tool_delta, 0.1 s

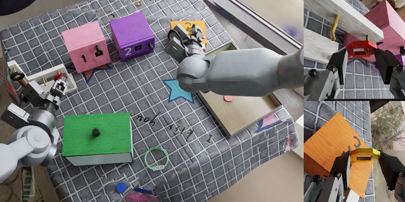R 133 882 660, 7 49 87, 61 -71 35, 40. L -284 854 451, 3 47 88, 65 -68 34, 40. Camera 987, 0 92 40, 100 0 0

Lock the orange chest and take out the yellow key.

R495499498514519487489 L500501500500500500489
